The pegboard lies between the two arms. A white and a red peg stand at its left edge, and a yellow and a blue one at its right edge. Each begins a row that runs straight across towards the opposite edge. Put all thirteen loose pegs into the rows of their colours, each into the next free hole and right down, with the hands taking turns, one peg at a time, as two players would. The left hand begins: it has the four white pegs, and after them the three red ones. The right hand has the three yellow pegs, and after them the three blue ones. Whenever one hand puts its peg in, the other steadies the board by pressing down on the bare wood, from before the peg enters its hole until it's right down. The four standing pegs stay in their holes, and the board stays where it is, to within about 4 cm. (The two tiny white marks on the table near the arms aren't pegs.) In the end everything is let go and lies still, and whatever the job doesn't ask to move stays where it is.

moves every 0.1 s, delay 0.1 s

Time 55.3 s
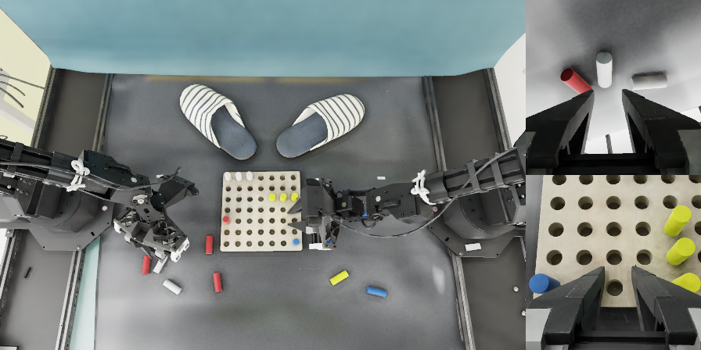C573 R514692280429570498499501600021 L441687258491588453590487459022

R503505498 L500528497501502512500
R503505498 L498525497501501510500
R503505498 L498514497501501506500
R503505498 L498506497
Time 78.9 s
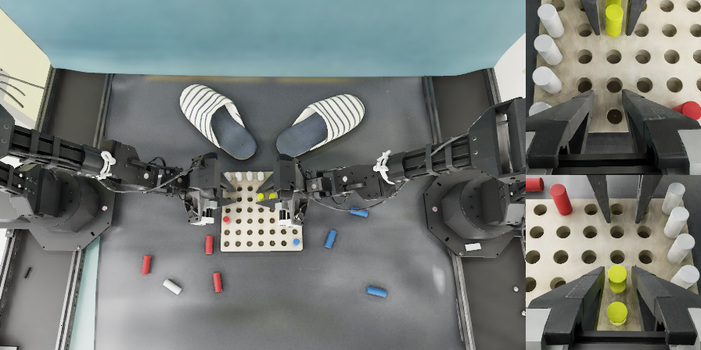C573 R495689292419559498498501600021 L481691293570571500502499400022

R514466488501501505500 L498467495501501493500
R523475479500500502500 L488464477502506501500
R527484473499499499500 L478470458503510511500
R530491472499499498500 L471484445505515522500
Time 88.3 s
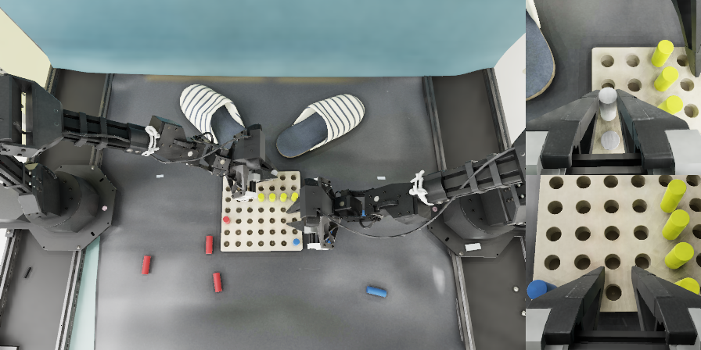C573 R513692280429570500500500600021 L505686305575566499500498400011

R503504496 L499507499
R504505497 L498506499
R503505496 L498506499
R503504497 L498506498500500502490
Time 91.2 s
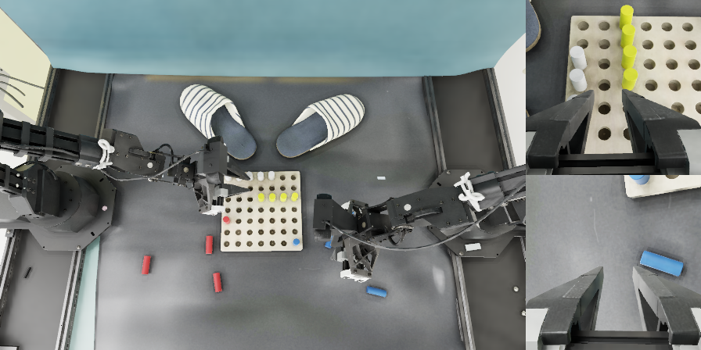C573 R538683259472593478513526596025 L488680297578563501502499400022

R547496454499496458500 L480520486500501505500
R540498461503495462500 L488527492500501507500
R533499466505495466500 L493530495500501508500
R521508479506496475500 L495524497500501507500
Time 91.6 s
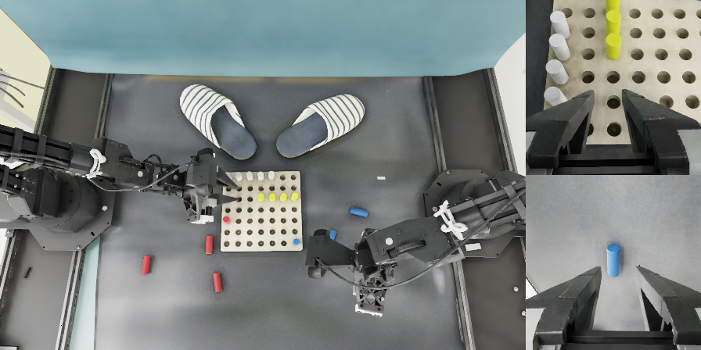C573 R555683245520596478521517596027 L483685293574567501502499400022

R511515487505498483500 L497516496500501504500
R504511493503499491500 L496511497500502504500
R501503495501500497500 L495509497501502504500
R499498495 L495507498501501503500
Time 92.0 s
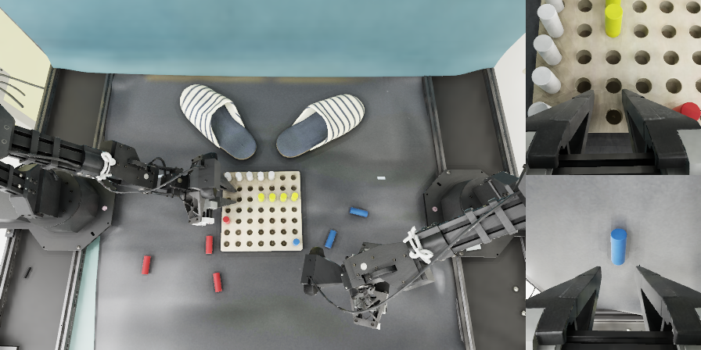C573 R559687241539591485521507597027 L481691293571571501502499400022

R499497495 L495506498
R499498495 L496506498
R499497495 L496506498
R500498497 L495506498
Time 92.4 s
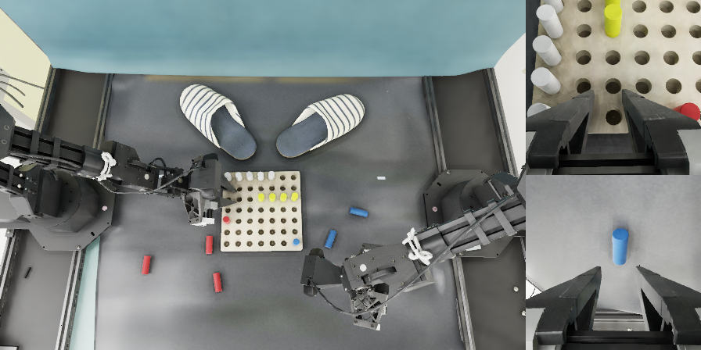C573 R559687241539591485521507598027 L481691293570571501502499400022

L495506498
L496506498
L495506498
L496506498
R499511501501500496500 L494508498500501503500
R499523502503500492500 L492509498500501504500
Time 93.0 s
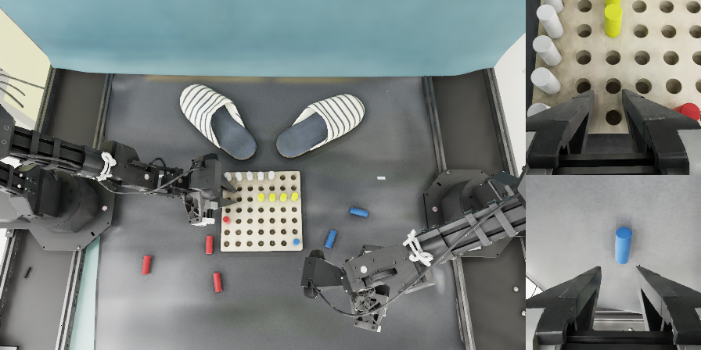C573 R559687240540591485521507598027 L481691293570571501502499400022

R500527502503500491500 L493509498500501504500
R500525503503500492500 L494508498500501504500
R499515503502500495500 L493509498500500504500
R499507503 L493509499500500504500
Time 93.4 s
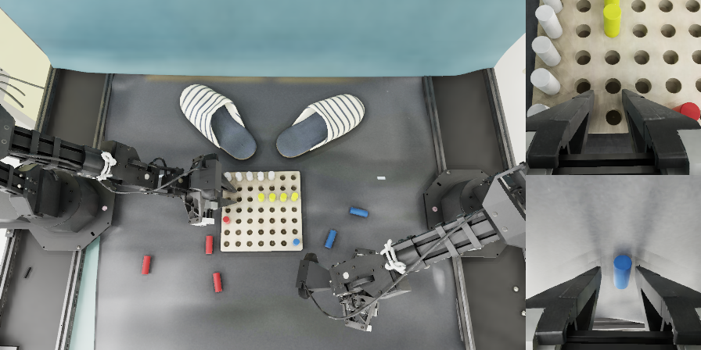C573 R559696240548587488521501598027 L481691293570571501502499400022

R499502503 L493508498500501503500
R500502503 L493508498500501503500
R499502503 L492509498500500503500
R500502504 L493509498500500504500
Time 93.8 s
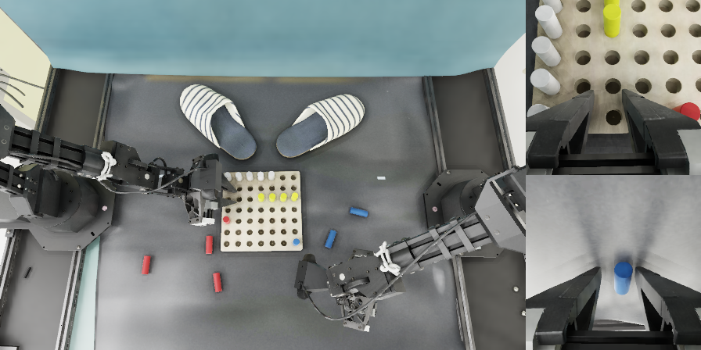C573 R559696240549587489521501598027 L481691293570572501502500400022

R500500502500500500472 L492509498500500504500
R500500502500500500472 L492509498500501503500
R500500501500500500486 L492509498500501503500
R500501501500500500489 L493508498500501503500
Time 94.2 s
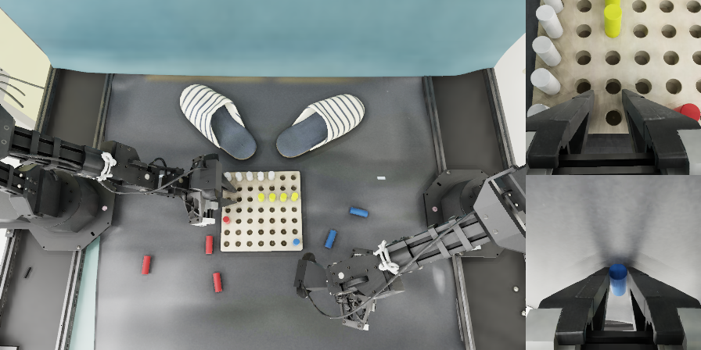C573 R559696240549586489521501598012 L481691293570572501502500400022

R501501501500500500489 L493508499500501503500
R501500501500500500489 L492509498500501504500
R496489501496501507490 L492509499499500504500
R491477501492501515490 L492509498499500503500
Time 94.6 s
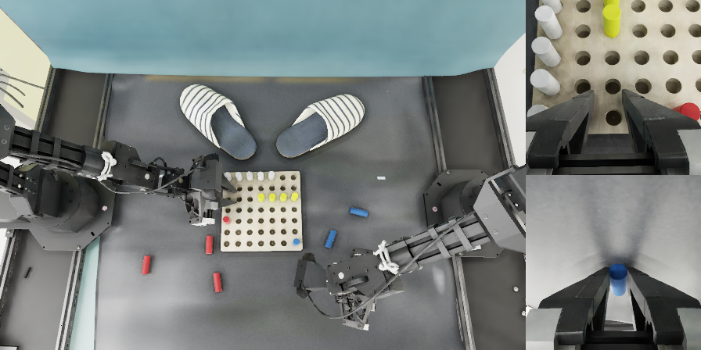C573 R559696241548587488521502598012 L481691293570572501501499400022

R481465500486501527490 L493508498500500503500
R472460499483502535490 L492509499500500503500
R466459501484502540490 L492509498500501504500
R464458503486502542490 L492509498500501504500
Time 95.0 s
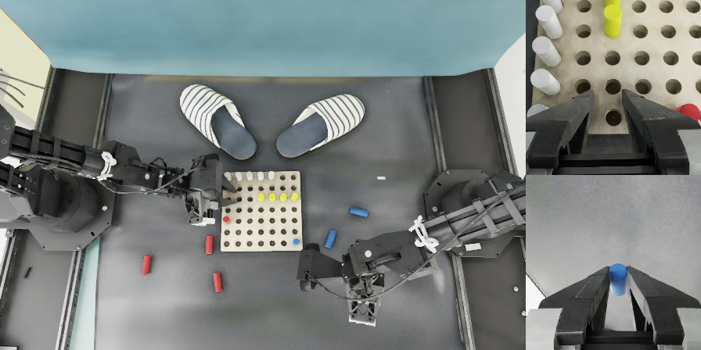C573 R551686241519594473517523596012 L481691293570572501502499400022

R457468508490502544490 L492509499500500503500
R452476512494502544490 L493509498500500503500
R446486520501504543490 L492509499500500504500
R442492527507505543490 L492509499500501504500
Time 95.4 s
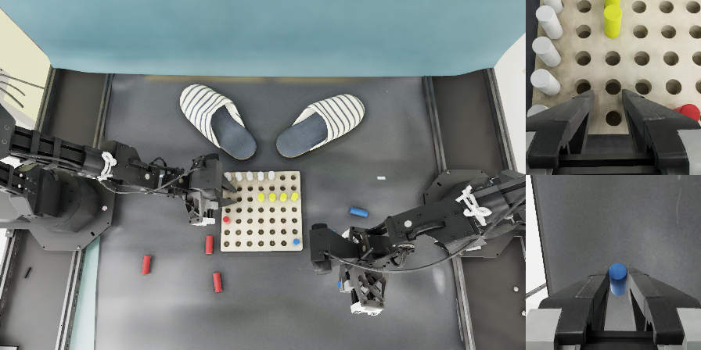C573 R536676244470588463500539592012 L481691293570571501502499400022

R443494535514507541490 L493508498500501503500
R446496541520509537490 L493508498500501503500
R457504541523508528490 L492509498500500504500
R466511540523509520490 L492509498500500503500
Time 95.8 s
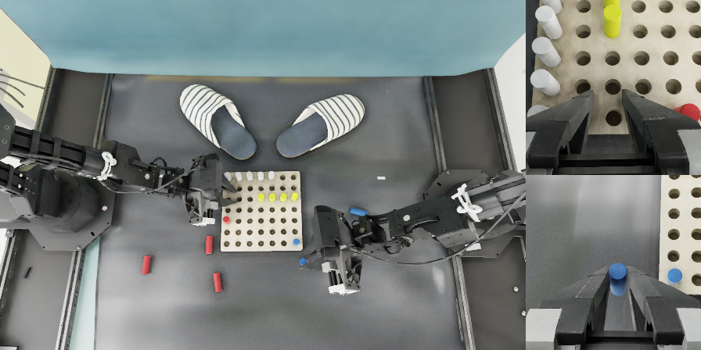C573 R517674256429568480490518598012 L481691293570571501502499400022

R480521529514509508490 L492509498500500503500
R490527517507506500490 L492508498500501503500
R496518507503503498490 L492509498500501504500
R496507502 L492509498500501504500
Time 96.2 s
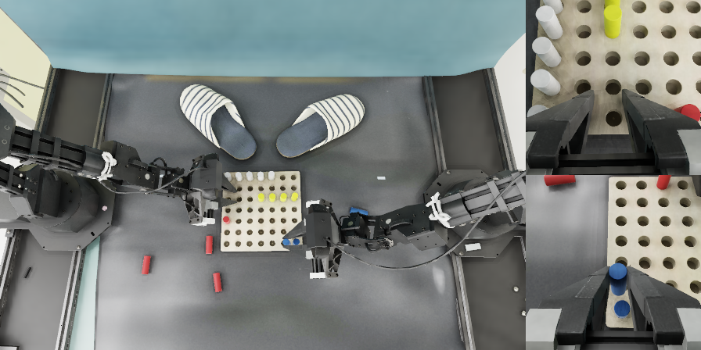C573 R510681266422563497497501600012 L481691293570571501502499400022

R496500500 L493508498500500503500
R495497499 L492508498500500503500
R496497499 L492509498500501504500
R496497499 L492508498500501503500
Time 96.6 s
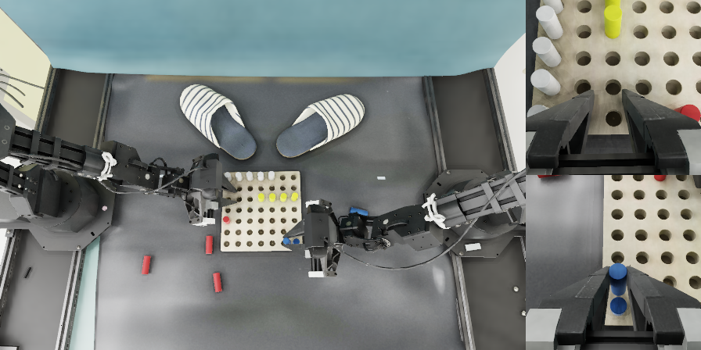C573 R510683266423564498498500600012 L481691293570571501502499400022

R497498499 L492509498500501504500
R498499499 L493508498500500503500
R499499498 L492508498500500503500
L492509498500501503500
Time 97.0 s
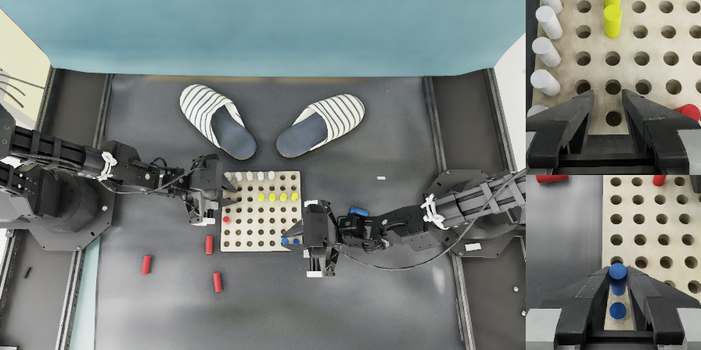C573 R509682266422563499498500600012 L481691293570571501502499400022

L492509498500501504500
L491509498500501504500
L492508498500500503500
L492508498500500503500
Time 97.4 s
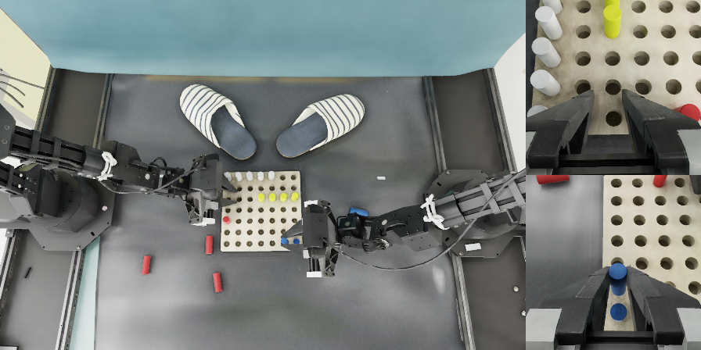C573 R509682266422563498498500600012 L481691293570572501502499400022

L492509498500500503500
L492509498500501503500
L492509498500501504500
R499503500 L492508498500501504500
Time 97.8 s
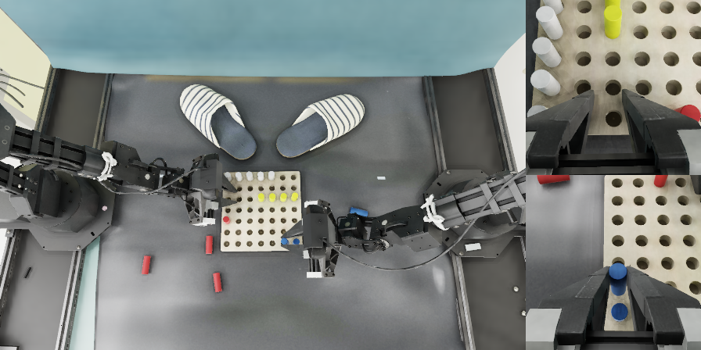C573 R509682266422563498498500600012 L482691293570571501502499400022

R498506499500500499490 L492509498500501503500
R498507499 L492508498500501503500
R499505499500500498490 L491509498500500504500
R499505499 L491509498499500504500
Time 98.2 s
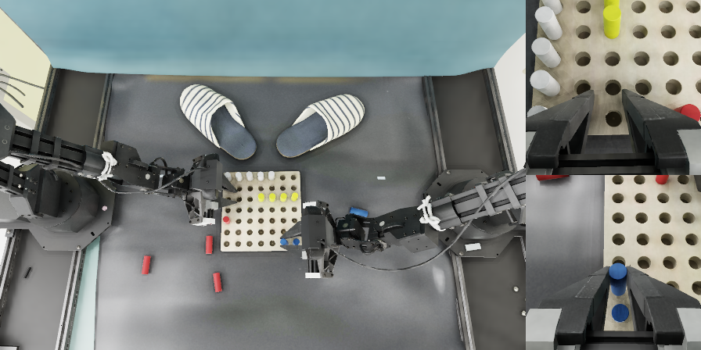C573 R509684266423564499498500600012 L482691293570572501502500400022

R500505500 L492508498500501503500
R500505499 L492509498500501503500
R500506500500500498490 L492509498500500503500
R499506501 L491509498500500504500
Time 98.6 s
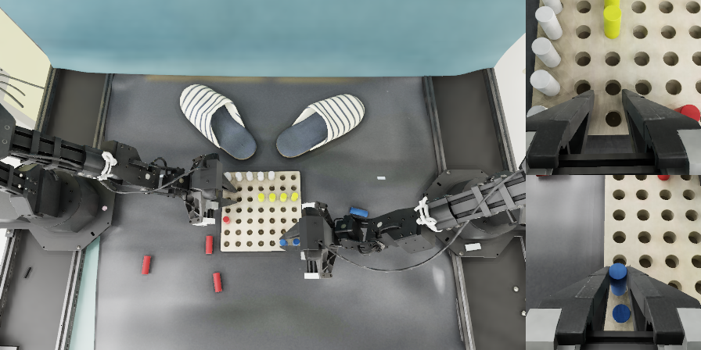C573 R509686266424565499498500600012 L482691293570571501502499400022

R500506500 L491509499500501504500
R501508500500500498490 L492509498500501503500
R502510500500500497490 L492508498500501503500
R503509501 L492508498500501503500
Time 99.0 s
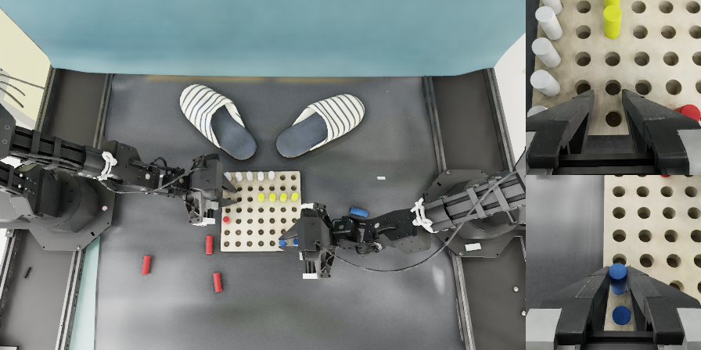C573 R508687266424565499498499600012 L482691293570571501502499400022

R503508500500500497490 L491509499500500504500
R503507500 L491510499500500504500
R503507501 L491509498500500503500
R503507500 L492509498500500503500
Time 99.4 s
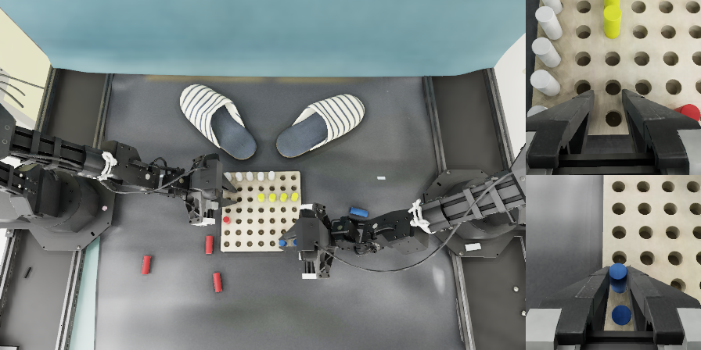C573 R508688266425566499498499600012 L482691293570571501502499400022

R504507501 L492509499500500504500
R503506501 L491509499500501504500
R504507501 L492508498500501503500
R504507500 L492509499500501503500
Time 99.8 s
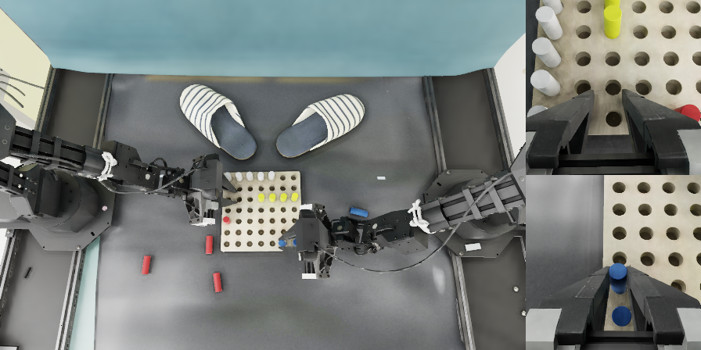C573 R508688265425566499498499600012 L482691293570571501502499400022

R504506501 L491509498500500504500
R503506501 L491509499500500504500
R504507501 L492509498500500503500
R504506500 L492509498500501503500
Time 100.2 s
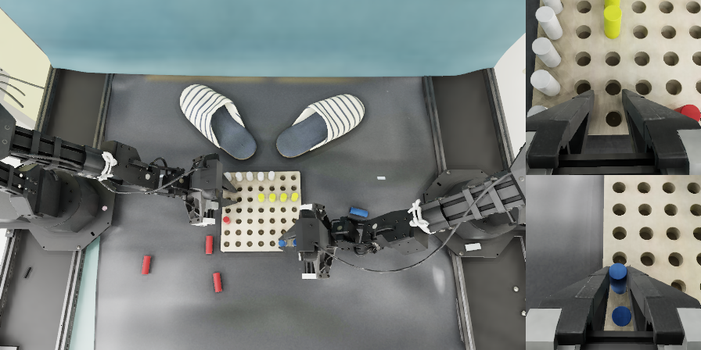C573 R508688265425566499498499600012 L482691293570571501502499400022

R504507500 L492508499500501503500
R504506500 L491509499500501504500
R504507501 L491509499500500504500
R504507501 L492508498500500503500
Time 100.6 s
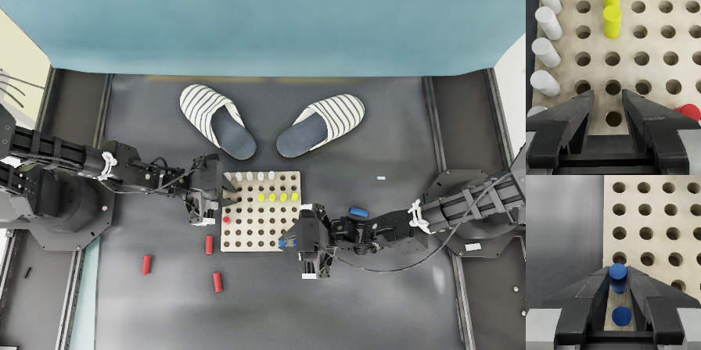C573 R508688265425566499498499600012 L482691293570571501501499400022

R504507501 L491509499500500503500
R504507501 L492508499500500503500
R504507501 L491509499500501504500
R502503500500500499514 L491509498500501504500
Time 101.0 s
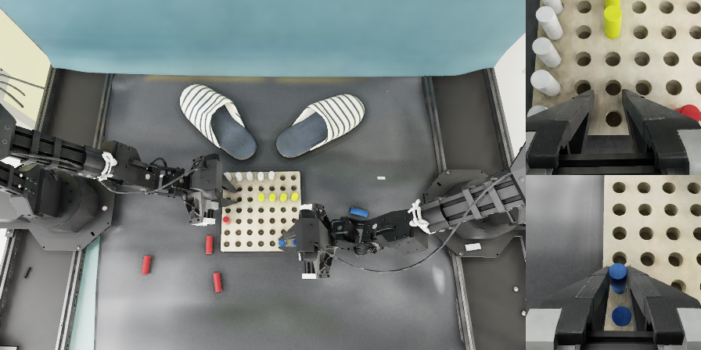C573 R508688265425566499498499600012 L482691293570571501502499400022

R500500499500500500511 L492508499500500503500
R500488499499500503508 L492509499500500503500
R500476499498499505500 L492508498500500503500
R503472510498500506500 L492487497498499498500
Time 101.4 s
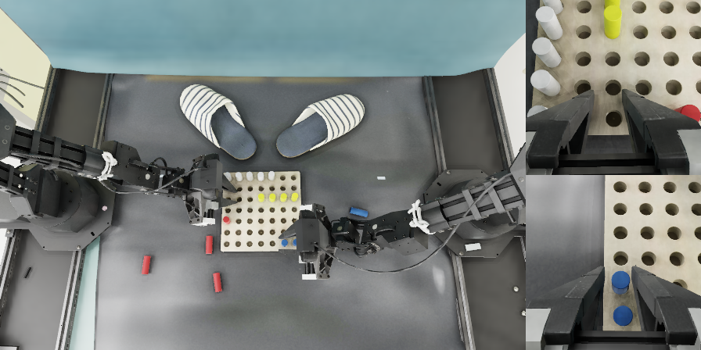C573 R508686265424564498497499600021 L482691293570571501502499400022

R507474522498501505500 L494465496497497492500
R511486534 L480463484487489497500
R513493541500502500500 L464474473477481505500
R513510533502501496500 L453490465471479512500
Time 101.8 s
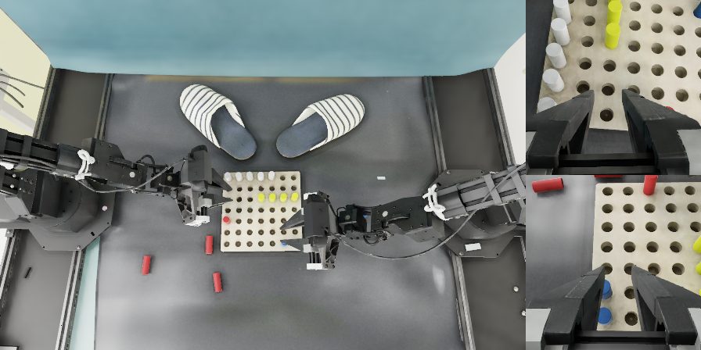C573 R509680273421561497498502600021 L476681289571570500516484402022

R511521523502499493500 L451498464469479515500
R508528512502499492500 L452502466468479517500
R507533507501499491500 L453503468468479518500
R505526505501500493500 L454504469468479519506
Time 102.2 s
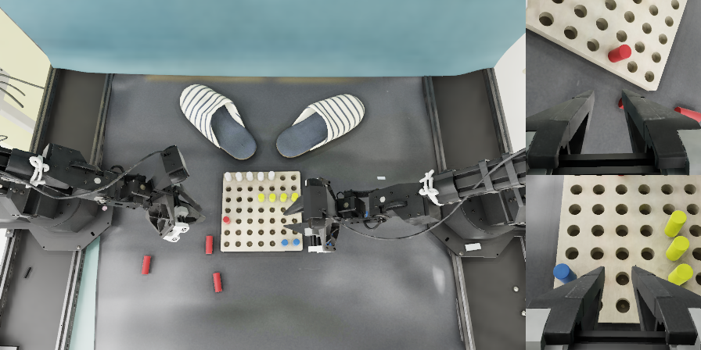C573 R511686278425566497497501600021 L463679279561579491543458420022

R503516503500500495500 L455504469468480520506
R504511504500501496500 L456504470469480522500
R507509504500502496500 L457504470470480523500
R505506503500501497500 L458504471471481524500
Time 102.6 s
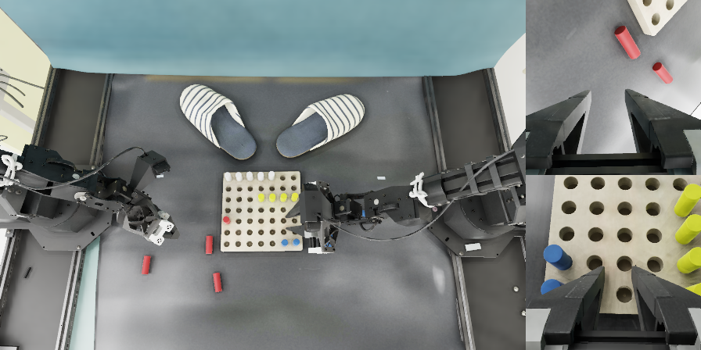C573 R512691278429570497496500600021 L449679269547584473572446457027

R505506504500501497500 L458504472471482525500
R504505504 L464507476475484525500
R505505504 L469510481480485525500
R505505504 L479517488488491523500
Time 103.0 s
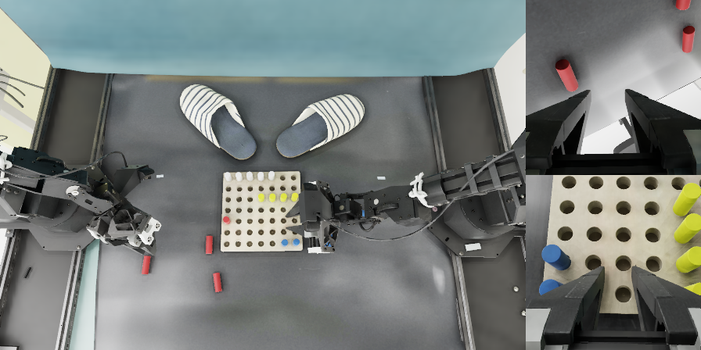C573 R512692278429570497496500600021 L436680259530582452593462495027

R505505503 L486523494494496520500
R505505504 L492517499498498513500
R505505504 L496508500499499506500
R505505504 L499503499
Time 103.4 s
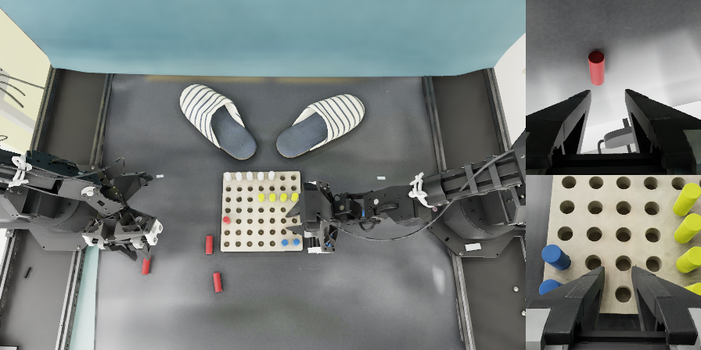C573 R512692278429570497496500600021 L432686258519584448597478500027

R505505504 L499502499
R505505503
R505505504 L499502500
R505505504
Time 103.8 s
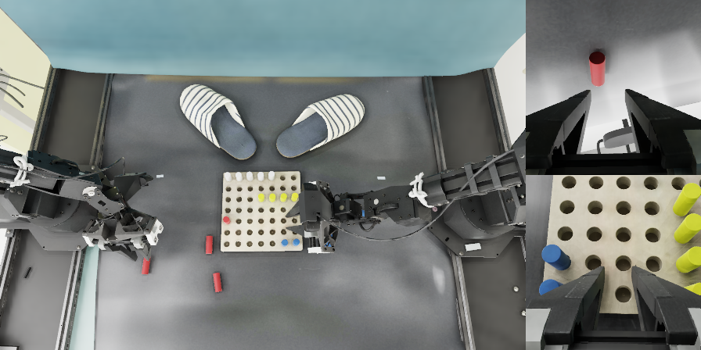C573 R512692278429570497496500600021 L432686258519584448598478500027

R504504504
R505505504
R505505503
R505505504
R505505504 L500513497501502508500
R504504504 L500526495502504516500
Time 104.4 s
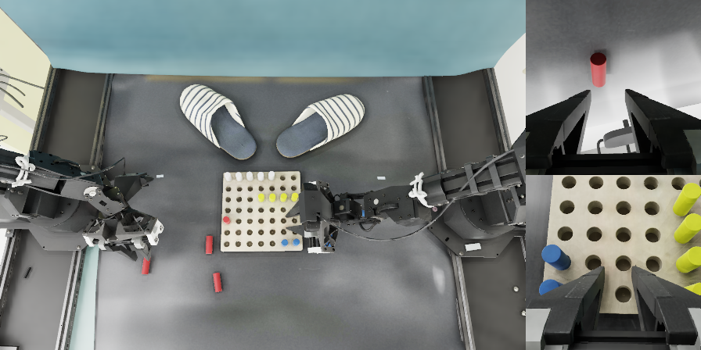C573 R512692278429570497496500600021 L432687258517584448598480500027

R505505503 L499528496502504517500
R504504504 L498524497502503514500
R505505504 L497514498501501508500
R505505503 L497506498500501504500
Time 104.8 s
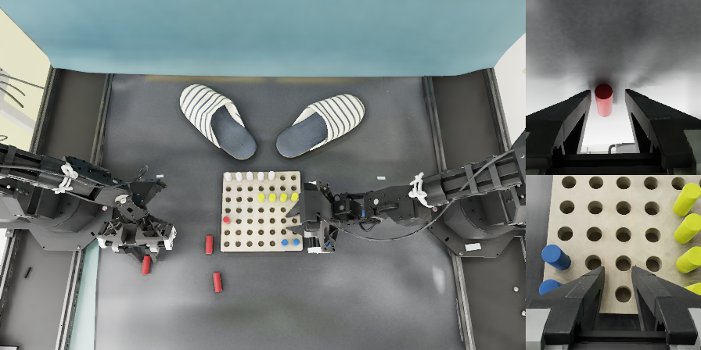C573 R512692278429570497496500600021 L433695257501586450600498497027

R505505504 L497501498
R505505503 L498500498
R505505503 L497500498
R505506504 L498500499
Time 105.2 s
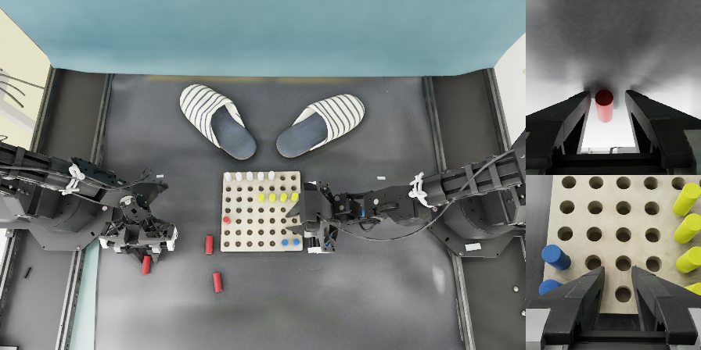C573 R512692278429570497496500600021 L433696257499586449600500497027

R505505504 L498500499500500501473
R505505504 L498500499500500500473
R505505504 L498500499500501500486
R505505504 L498500500500500500490
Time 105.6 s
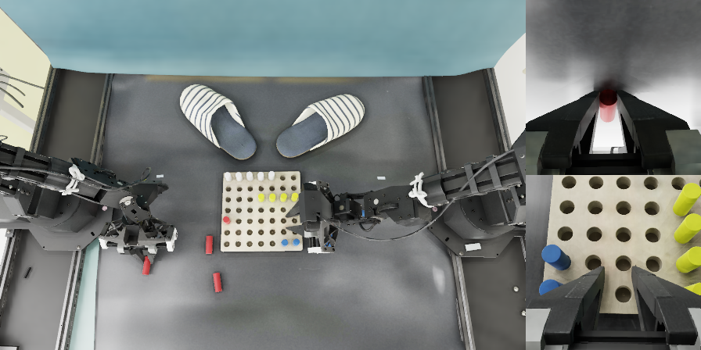C573 R512692278429570497496500600021 L432696257498586449600500497011

R505506503 L499500500500500500490
R505505504 L499500500500500500490
R505505504 L500488501500501493490
R505505504 L501475501499501485490
R505505504 L508468504502505475490
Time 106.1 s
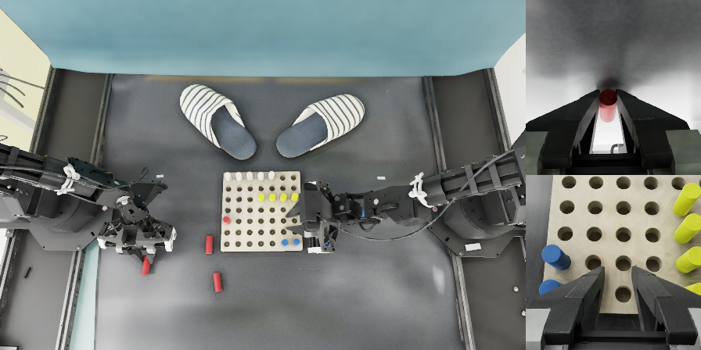C573 R512692278429570497496500600021 L433694257502586449600495496011

R505505504 L515466507506508468490
R505505503 L520467510510511464490
R505505504 L523467512512512463490
R504504504 L526467513514512465490
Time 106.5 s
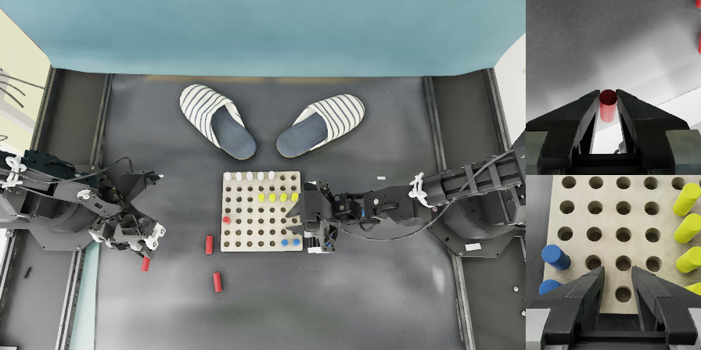C573 R512692278429570497496500600021 L438681259531583454590459485011

R505505504 L528466514516511465490
R505505503 L534477517521513469490
R505505504 L538487519526514473490
R505505504 L542494521530514478490
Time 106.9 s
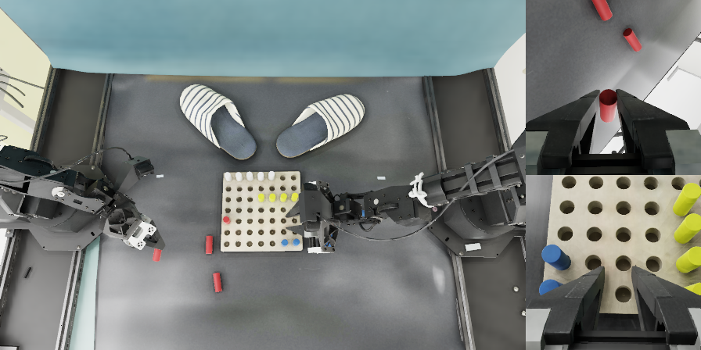C573 R512692278429570497496500600021 L448672264556575464563434460011

R504504503 L546494521532514479490
R505505504 L548495521533515479490
R505505503 L549494520534516480490
R505505504 L549494521534515481490
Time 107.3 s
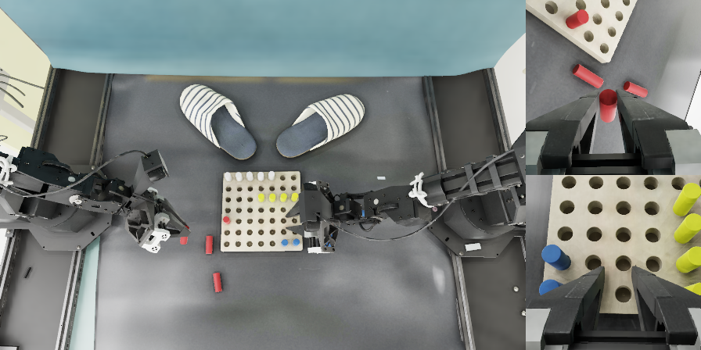C573 R512692278429570497496500600021 L461671271568571481537444426011

R505505504 L549493521534514482490
R505505503 L550493522535514482490
R505505504 L550493523535513483490
R505505504 L540508518527510490490
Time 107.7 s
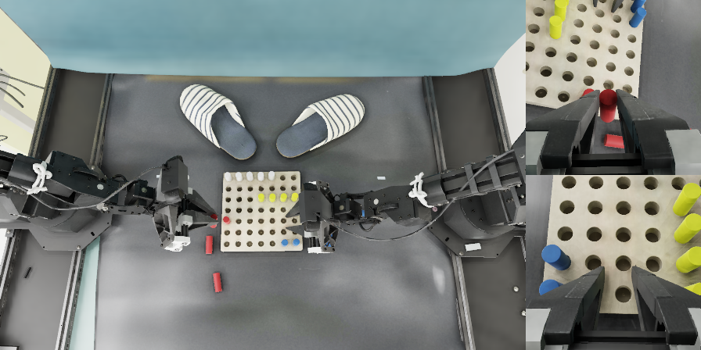C573 R512692278429570497496500600021 L478672278579561496509482402011

R505505504 L529522512519507498490
R505505504 L518526504511504503490
R505505504 L512523501505502504490
R505505504 L509511500
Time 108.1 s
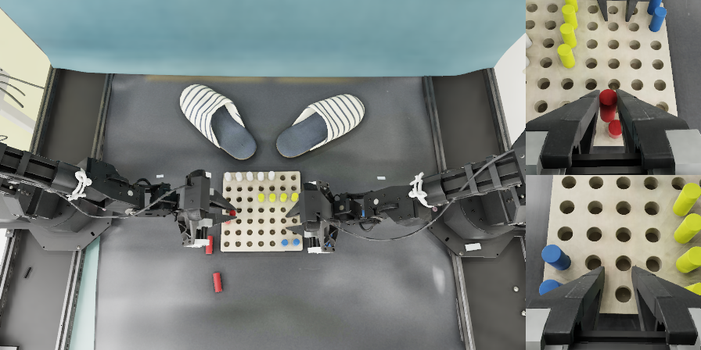C573 R512692278429570497496500600021 L483680280577563500503498400011

R505505503 L508502501
R504504504 L508495501501500497490
R504504504 L507494501501500497490
R505505504 L507494501
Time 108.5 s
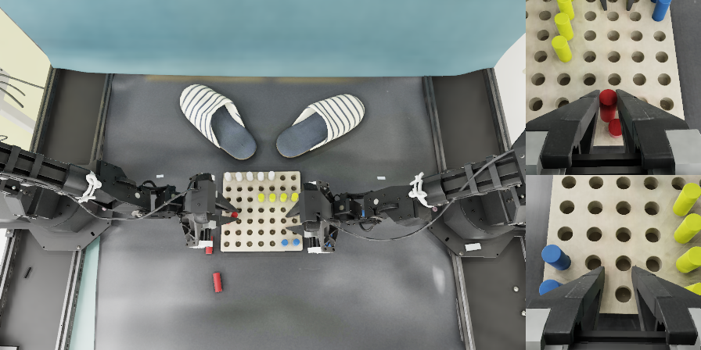C573 R512692278429570497496500600021 L483683280576565501502498400011

R505505504 L506495501
R505505503 L505496501
R504504504 L503497501
R505505504 L502499501
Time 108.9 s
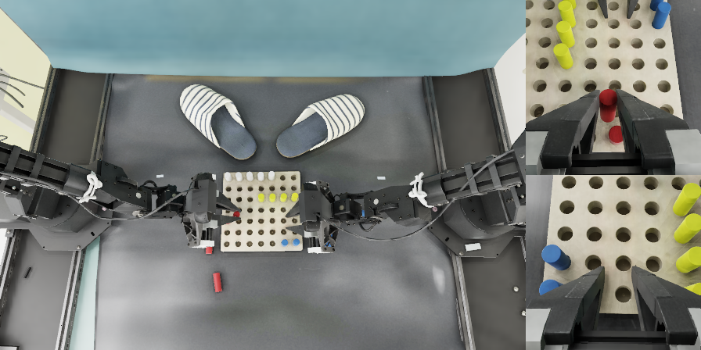C573 R512692278429570497496500600021 L485682280577564501502499400011

R505506504
R505505504
R505505503
R505506503
R505505504 L501499496
R505505504 L502500493500502500490
